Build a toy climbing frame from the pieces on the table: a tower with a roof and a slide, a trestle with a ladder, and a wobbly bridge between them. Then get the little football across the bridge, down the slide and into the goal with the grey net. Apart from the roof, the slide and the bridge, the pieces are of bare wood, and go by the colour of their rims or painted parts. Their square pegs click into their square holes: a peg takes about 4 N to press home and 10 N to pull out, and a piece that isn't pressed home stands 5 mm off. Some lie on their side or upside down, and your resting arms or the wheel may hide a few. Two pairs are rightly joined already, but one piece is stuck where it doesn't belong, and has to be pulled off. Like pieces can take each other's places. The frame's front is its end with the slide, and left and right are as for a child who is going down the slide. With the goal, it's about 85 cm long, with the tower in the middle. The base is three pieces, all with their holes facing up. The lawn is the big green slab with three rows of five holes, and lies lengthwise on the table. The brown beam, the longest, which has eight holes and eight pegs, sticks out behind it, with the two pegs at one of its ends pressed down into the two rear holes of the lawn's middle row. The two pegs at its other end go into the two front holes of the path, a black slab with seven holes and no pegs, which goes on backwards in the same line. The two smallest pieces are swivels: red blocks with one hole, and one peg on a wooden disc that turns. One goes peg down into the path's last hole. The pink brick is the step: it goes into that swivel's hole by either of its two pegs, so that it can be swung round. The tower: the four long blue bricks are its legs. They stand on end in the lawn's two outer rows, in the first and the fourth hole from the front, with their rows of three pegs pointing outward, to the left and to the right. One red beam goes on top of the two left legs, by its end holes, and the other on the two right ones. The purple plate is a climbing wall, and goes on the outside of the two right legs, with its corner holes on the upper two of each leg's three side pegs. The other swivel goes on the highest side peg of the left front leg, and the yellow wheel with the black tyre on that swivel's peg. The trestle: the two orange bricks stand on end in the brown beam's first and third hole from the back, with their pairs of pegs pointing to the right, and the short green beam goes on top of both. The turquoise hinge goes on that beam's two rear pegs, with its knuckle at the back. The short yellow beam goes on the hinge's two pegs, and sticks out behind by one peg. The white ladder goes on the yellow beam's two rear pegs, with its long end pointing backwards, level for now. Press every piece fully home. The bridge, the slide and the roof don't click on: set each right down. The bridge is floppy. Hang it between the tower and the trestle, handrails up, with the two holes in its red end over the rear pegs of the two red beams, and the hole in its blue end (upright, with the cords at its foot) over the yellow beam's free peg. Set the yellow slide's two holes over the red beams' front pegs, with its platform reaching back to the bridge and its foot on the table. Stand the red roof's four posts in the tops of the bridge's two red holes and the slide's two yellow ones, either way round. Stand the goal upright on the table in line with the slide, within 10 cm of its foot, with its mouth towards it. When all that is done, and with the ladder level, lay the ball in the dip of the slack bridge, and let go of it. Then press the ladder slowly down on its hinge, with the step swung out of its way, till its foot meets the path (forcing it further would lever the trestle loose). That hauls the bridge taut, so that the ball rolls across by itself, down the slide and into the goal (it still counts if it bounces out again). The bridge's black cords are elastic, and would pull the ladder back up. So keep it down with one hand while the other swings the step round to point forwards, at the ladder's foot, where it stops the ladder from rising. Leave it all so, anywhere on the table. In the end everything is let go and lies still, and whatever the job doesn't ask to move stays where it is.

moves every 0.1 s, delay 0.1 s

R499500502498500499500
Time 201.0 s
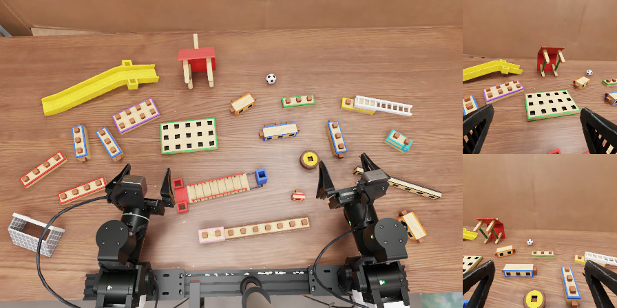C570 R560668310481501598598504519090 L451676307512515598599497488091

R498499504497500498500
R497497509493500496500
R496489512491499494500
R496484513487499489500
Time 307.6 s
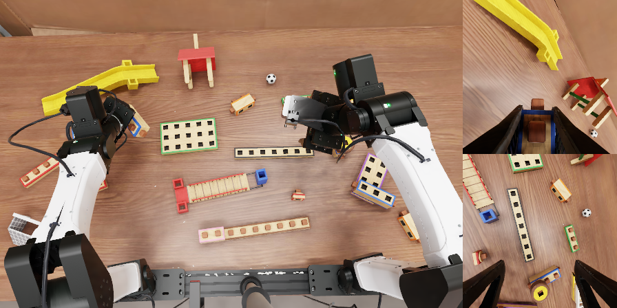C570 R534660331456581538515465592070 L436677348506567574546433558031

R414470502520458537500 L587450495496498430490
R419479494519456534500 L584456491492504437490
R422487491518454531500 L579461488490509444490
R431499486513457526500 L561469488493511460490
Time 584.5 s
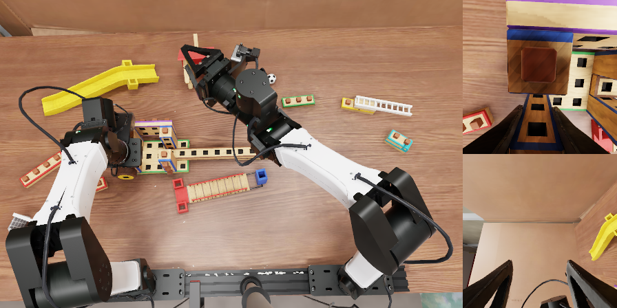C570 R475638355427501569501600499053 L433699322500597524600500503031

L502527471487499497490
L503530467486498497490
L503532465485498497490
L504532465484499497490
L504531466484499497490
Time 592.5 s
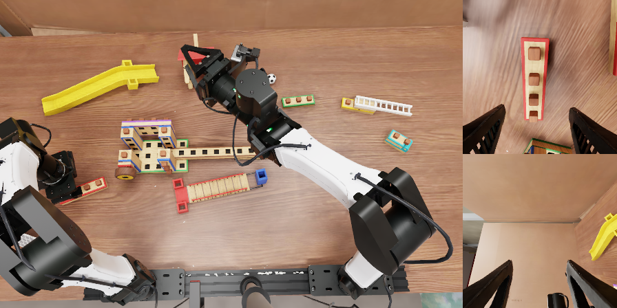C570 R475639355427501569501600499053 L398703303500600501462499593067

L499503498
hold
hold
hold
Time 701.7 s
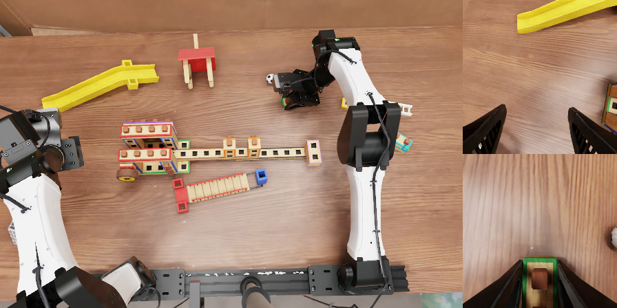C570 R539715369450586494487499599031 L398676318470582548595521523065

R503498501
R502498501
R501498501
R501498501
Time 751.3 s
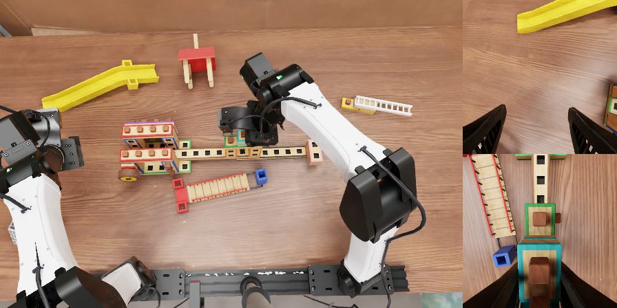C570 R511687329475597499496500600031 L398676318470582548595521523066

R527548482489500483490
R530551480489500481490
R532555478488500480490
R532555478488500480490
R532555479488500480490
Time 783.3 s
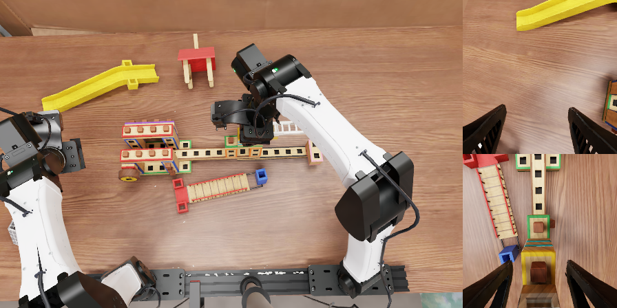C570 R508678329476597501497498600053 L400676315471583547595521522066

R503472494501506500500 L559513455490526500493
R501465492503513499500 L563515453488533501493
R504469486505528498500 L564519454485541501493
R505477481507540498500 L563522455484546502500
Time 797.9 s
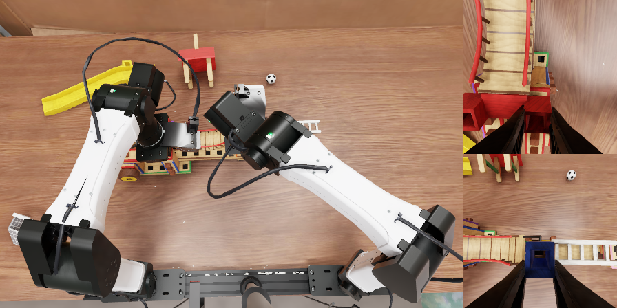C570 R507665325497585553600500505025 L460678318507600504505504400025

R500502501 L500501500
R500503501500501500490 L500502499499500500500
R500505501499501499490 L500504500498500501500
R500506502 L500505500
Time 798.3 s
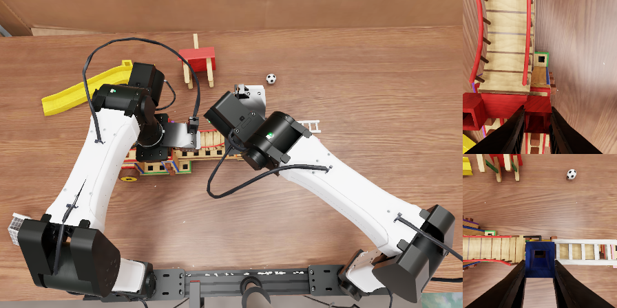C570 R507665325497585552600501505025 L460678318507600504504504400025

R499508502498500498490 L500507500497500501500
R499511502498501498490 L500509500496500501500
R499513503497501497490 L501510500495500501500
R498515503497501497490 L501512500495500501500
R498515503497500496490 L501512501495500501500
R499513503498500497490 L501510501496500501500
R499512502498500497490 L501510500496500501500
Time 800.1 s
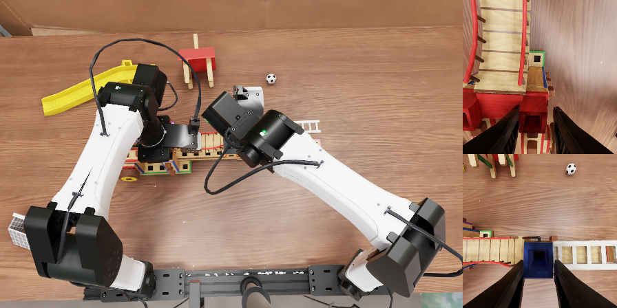C570 R507669327501586552600499500046 L459681317506600497505497400046

R497502496498496499500 L500500505
R495501494497495500500 L500500505
R495501493497494500500 L500500504
R496498493498495501500 L499499502
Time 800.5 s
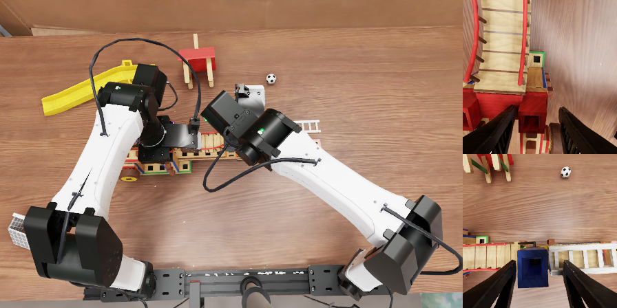C570 R508669327502585552600498499046 L459682318506600499506498400046

R496495493499496502500 L498497500502502501500
R496488491499497503500 L498490499
R496482488499497503500 L497483499
R495473487500497504500 L497474499
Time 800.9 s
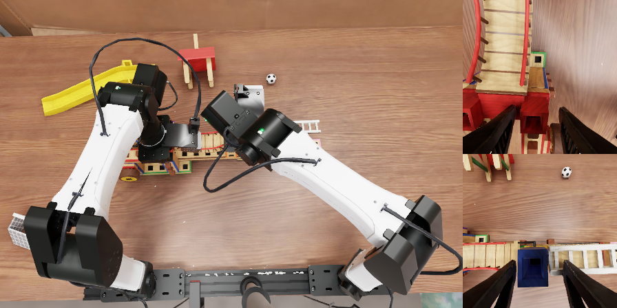C570 R508669327503586551600497500046 L459681318506600499506498400046

R494466488501497504500 L497466502
R491463491502498505500 L497468504502501500500
R490465492503498505500 L497473503
R490475494503498505500 L495481511503494502500
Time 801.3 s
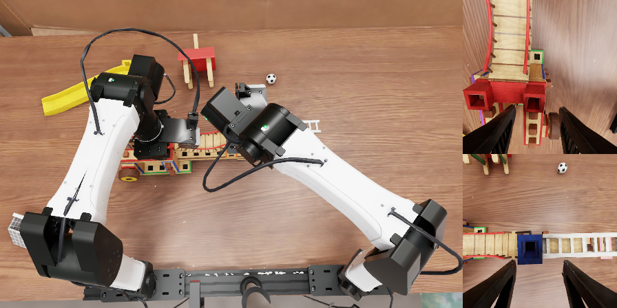C570 R509663323504588548600495501046 L459673318506600498505498400046

R491483496503499505500 L492485519505488504500
R492487496502499504500 L484487535508472508506
R493487497502499504500 L477487547511459511506
R492488497503499504500 L472491555515447512506
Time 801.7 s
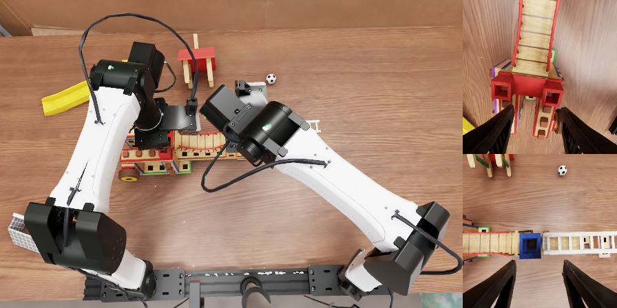C570 R509661323503587548600495501046 L458671327500600503523503403052

R492489497502498504500 L468494559518440512500
R494490498502499504500 L466497557521436509505
R496491499502499503500 L464499557524435508500
R498493499502500503500 L463503556527435506505
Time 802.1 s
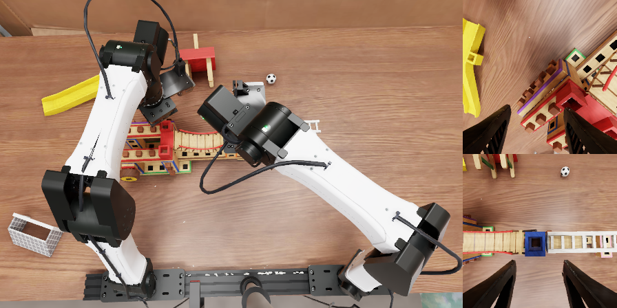C570 R507660323502587549600497502046 L451675347485597517570523433058

R499493499 L462506556529435505500
R500494499 L462513553530438504500
R501495499 L461517552532441503500
R501496499 L464521543528451504500
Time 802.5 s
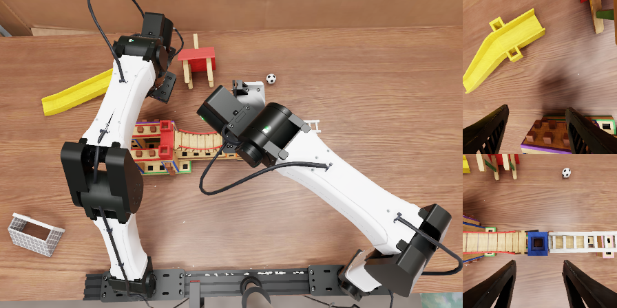C570 R507659322500587550600499502046 L444684366467589530593537491061

L466521535523461504500
L469517524516474505500
L472512517512483505500
L476504509508489504500
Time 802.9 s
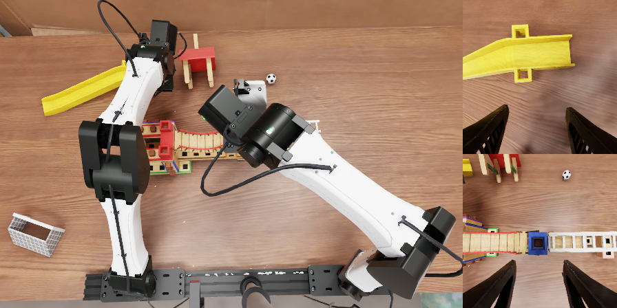C570 R507658322499586551600499502046 L437695376456583535590537525061

L479504502503493504500
L483504497500495503500
L486502497499496503500
L488499497500497503500
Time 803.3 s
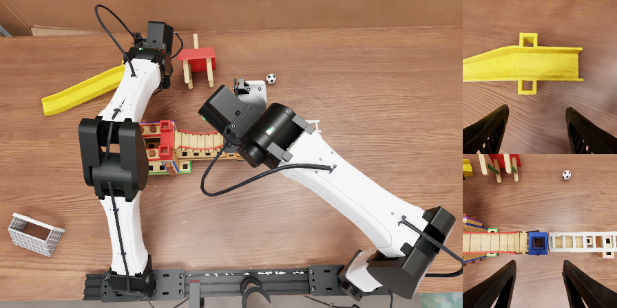C570 R507658322499586551600499502046 L435696378454582536588537529061

L489498497500497503500
L489497497500497503500
L489497497500497503500
L491497497500497503500
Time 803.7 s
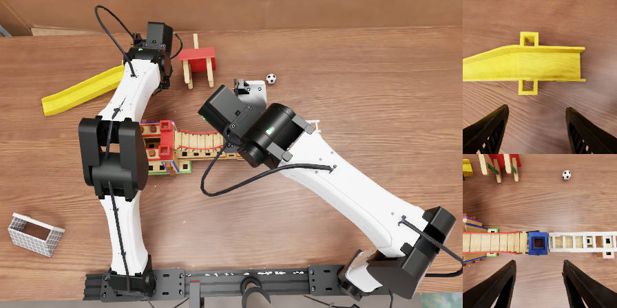C570 R507658322499586551600499502046 L434696378453581535588538530061

L494498498
L497498498
L499499498
hold
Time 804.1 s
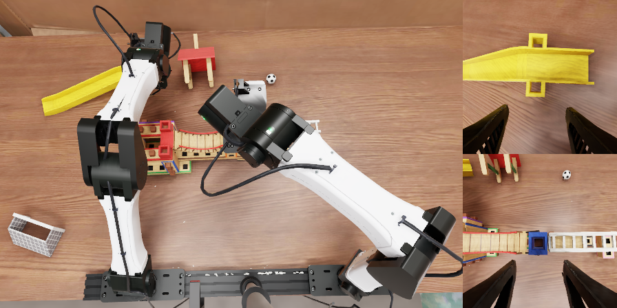C570 R507658322499586551600499502046 L432696377451580535586539532061

hold
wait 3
L498501501
L497503502
L493508504
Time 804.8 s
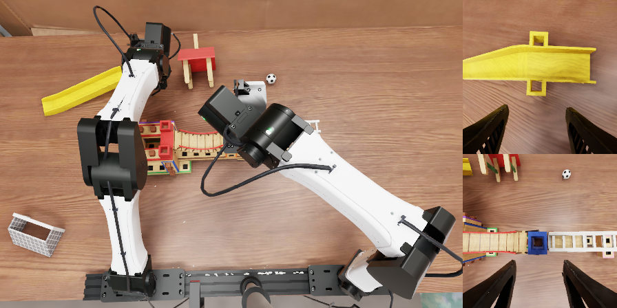C570 R507659322500586550600499502046 L432696377451580534586540532061

L490513506
L489519507
L489525506
L492525505498503499500
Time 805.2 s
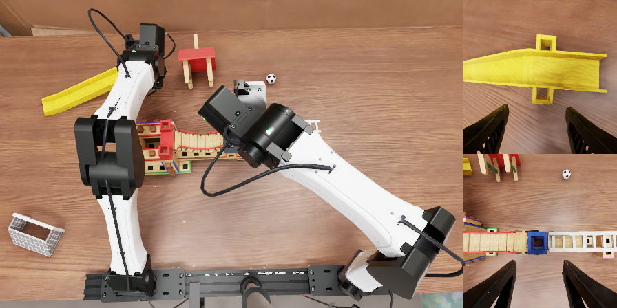C570 R507659322500586550600499502046 L427699378450579534585539534061

L495522504498504499500
L498516504499504499500
L501512504499503499500
L502510504499503499500
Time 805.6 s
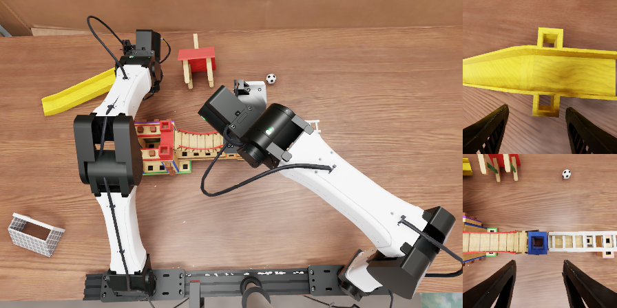C570 R507659322500586550600499502046 L425703378450579534585540534061

L503508504499503499500
L503507504499503499500
L503506504
L503506504
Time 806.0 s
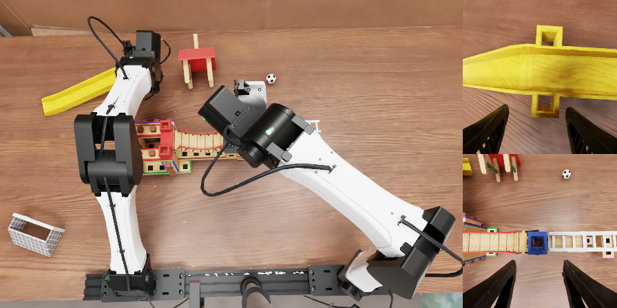C570 R507659322500586550600499502046 L425704378450580534586540532061

L503505504
L502501504501501499460
L501499503501501499460
L501498503501500499461
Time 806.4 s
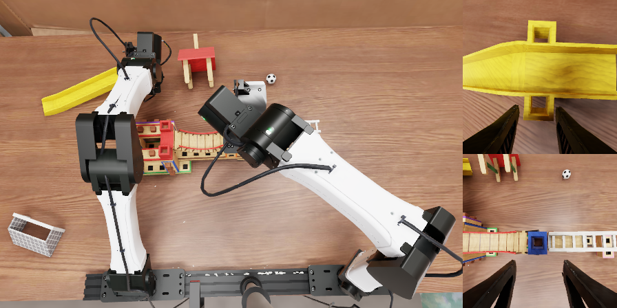C570 R507659322500586550600499502046 L426706379451580534587540531026

L500498502501500500475
L500498502501500500475
L500498502501500500475
L500498502
L500498502
L500498501
L500498501
L500498501
hold
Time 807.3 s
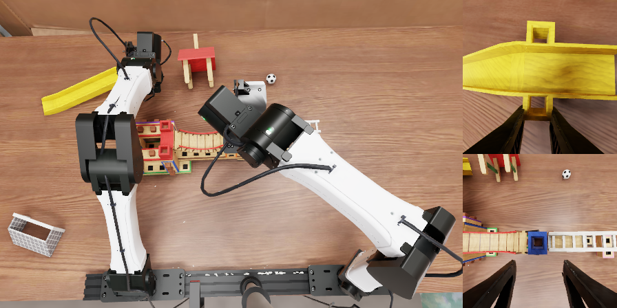C570 R507659322500586550600499502046 L426706379451580535587539531026

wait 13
L500497500
L500495500
L503489499501500500490
L506483498
L507475496
L508466495501500500490
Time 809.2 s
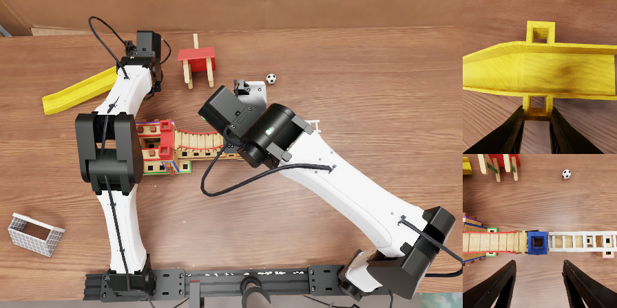C570 R507659322500586550600499502046 L426705379452581534587539530026

L507463496
L508462498503500501490
L507465500504500501490
L507471501505500501490
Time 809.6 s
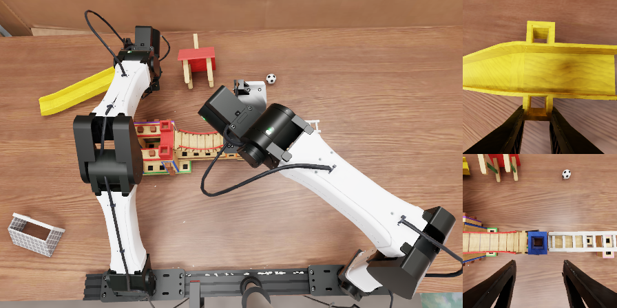C570 R507659322500586550600499502046 L426701378452582531587540529026

L507476500504500501490
L507478499504501501490
L507478499504501501490
L507478499504501501490
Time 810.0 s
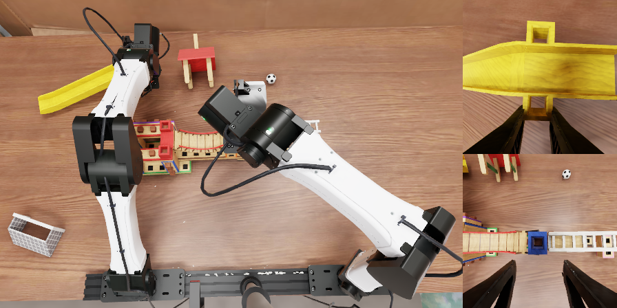C570 R507659322500586550600499502046 L426699378452582532587539530026

L506482498503500501490
L503492497
L499501496
L497505496
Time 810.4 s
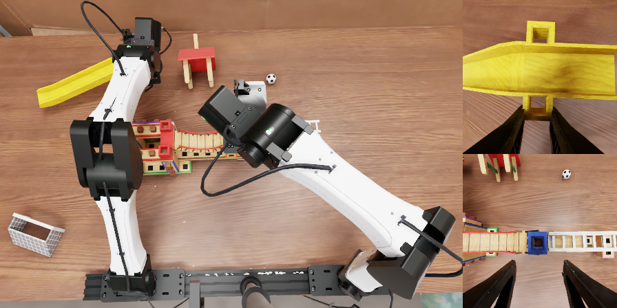C570 R507659322500586550600499502046 L429693379453580536587538531026

L497505497
L498505497
L498505497
L499506498
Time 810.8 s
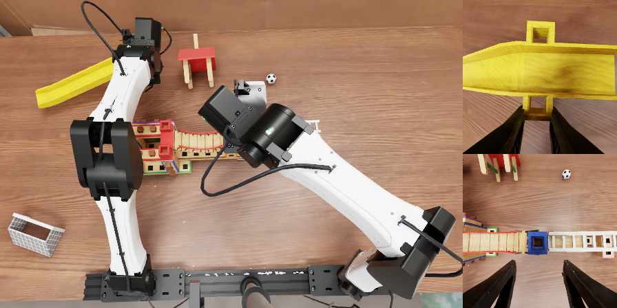C570 R507659322500586550600499502046 L428693378452580535587538531026

L499505498
L499504499
L499504499
L499503500
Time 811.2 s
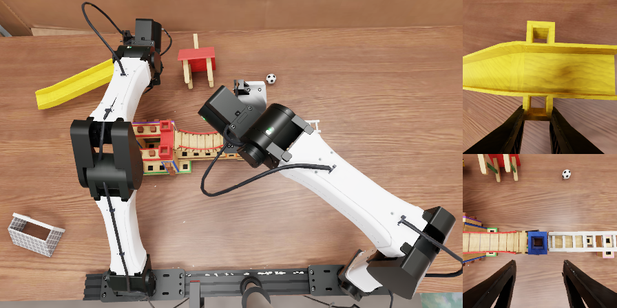C570 R507659322500586550600499502046 L428694378452580535587539531026

L499502500
L499502500
L500502500
L500502500
L499502500
L499502500
hold
L499495494499501498490
L497487487499501497490
L499468471500504493490
L500445460502506490490
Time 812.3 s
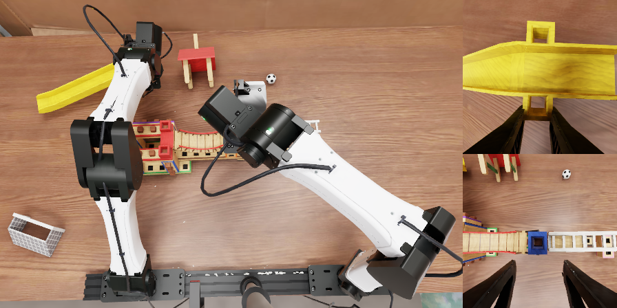C570 R507659322500586550600499502046 L428696374453582531587539528026

L501426451505509487490
L504422447507511486490
L508434440505514485490
L512447436503516484490
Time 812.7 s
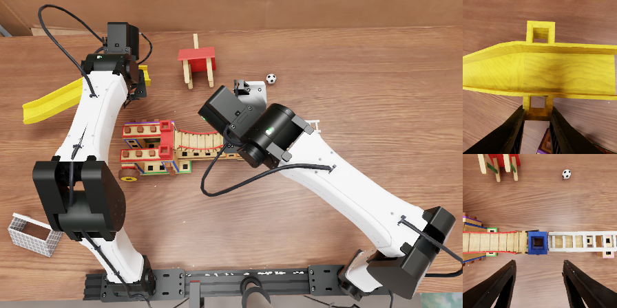C570 R507659322500586550600499502046 L427675356464586535593529524026

L515460433504517483490
L518467432505518483490
L520483436507516483490
L522496442508514483490
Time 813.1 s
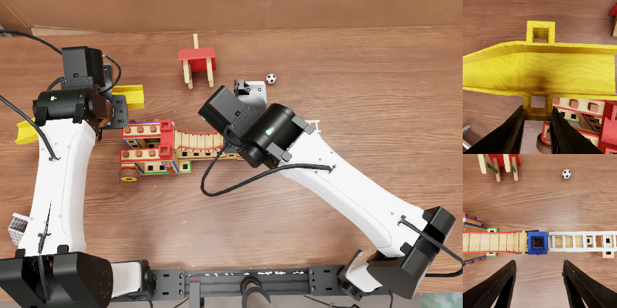C570 R507659322500586550600499502046 L429661328483589542598513512026

L520514458506512485490
L518523473506510488490
L515527489505508491490
L512526495503506493490
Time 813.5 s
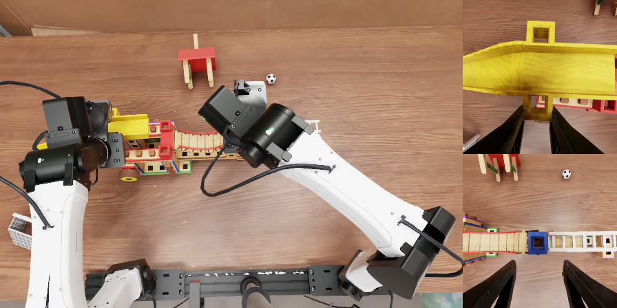C570 R507659322500586550600499502046 L432667316494589546600503507026

L508517501503505495490
L506510502503504496490
L505502503504503497490
L505497504504503497490
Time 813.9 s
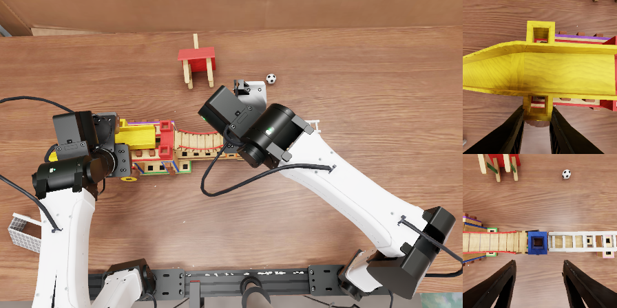C570 R507659322500586550600499502046 L434675314497589545600501506026

L505494504505503497490
L505494504505503497490
L505494504504503498490
L504495504504503498490
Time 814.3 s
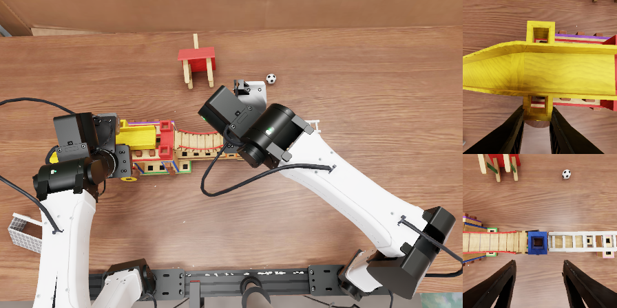C570 R507659322500586550600499502046 L434675314498589546600500505026

L504496503503503498490
L503497502502502498490
L502499501
hold
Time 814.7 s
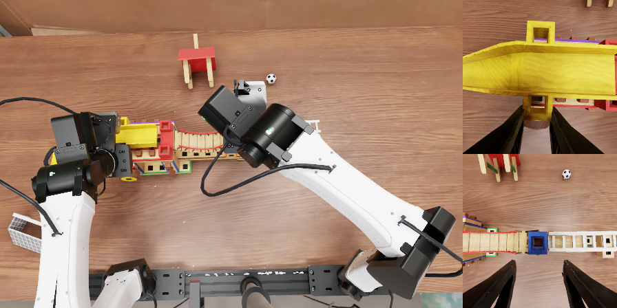C570 R507659322500586550600499502046 L435674315500587548600498503026

hold
hold
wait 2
L499501500501500501490
L498502500503499501490
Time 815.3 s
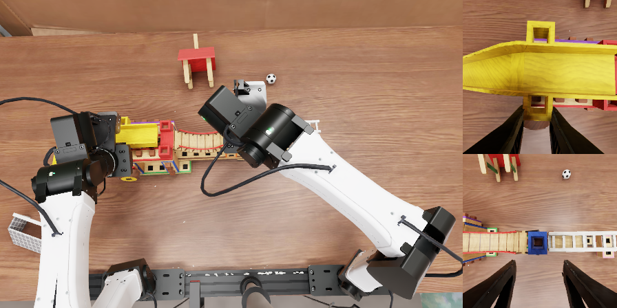C570 R507659322500586550600499502046 L435674315501587549600498503026

L497503499504499502490
L496502498504499502490
L495502498504499502490
L496505498
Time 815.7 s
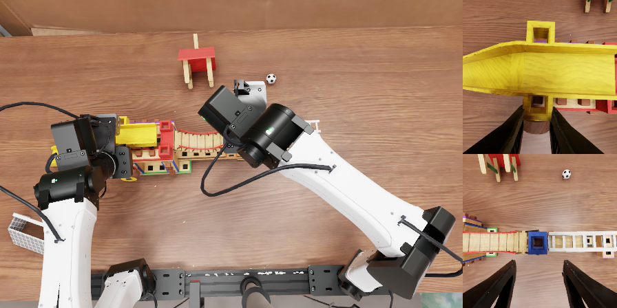C570 R507659322500586550600499502046 L434675315499585553600499503026

L497507499
L500508500498500500490
L501508500497500499490
L503507501497500499490
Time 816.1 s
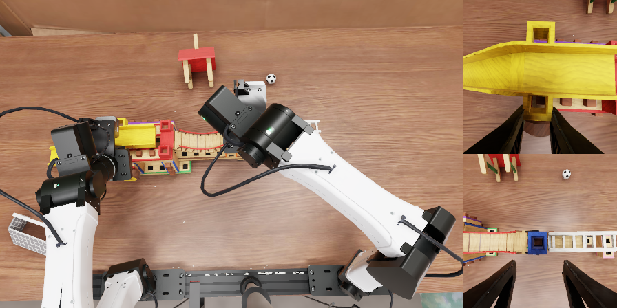C570 R507659322500586550600499502046 L433676315499584554600499504026

L504507501497500499490
L505505501
L505504500
L506504500
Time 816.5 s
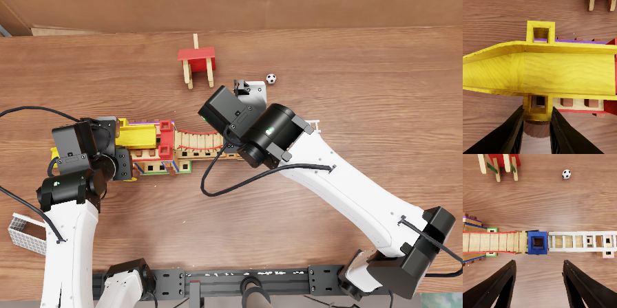C570 R507659322500586550600499502046 L434677315499585553600499504026

L506504500
L504504500
L503504500
L503503500
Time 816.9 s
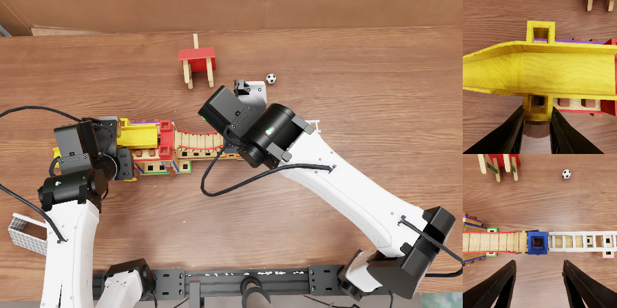C570 R507659322500586550600499502046 L434677315499585553600498504026

L503503500
L502503500
L501503500
hold
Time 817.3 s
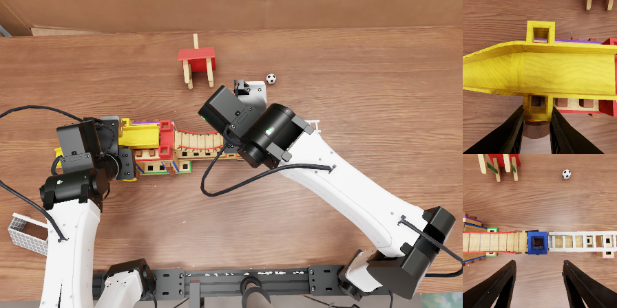C570 R507659322500586550600499502046 L435678315500585553600498504026

hold
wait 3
L500501500
L500502500
L500504500498500500490
